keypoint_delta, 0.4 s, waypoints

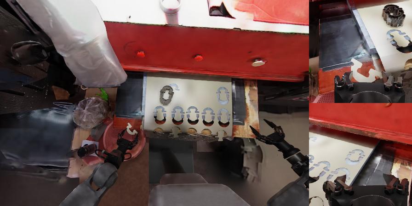R 573 728 3, -33 55 76, 92 -1 40, 89. L -137 801 -47, 24 75 62, 94 -1 -34, 74. Camera 886, 0 99 16, 100 0 0

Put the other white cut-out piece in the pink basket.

L439540436499502497510500501
